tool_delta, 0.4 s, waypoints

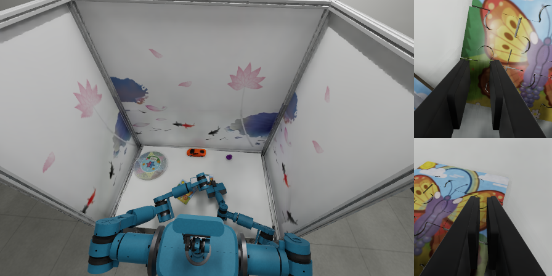R 58 1276 619, -22 49 84, 97 -1 26, 5. L -38 1274 601, -3 96 26, 99 -1 15, 17. Camera 1294, 1 76 65, 100 -1 0

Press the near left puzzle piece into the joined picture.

R500500500500500500499 L499499504500500500499
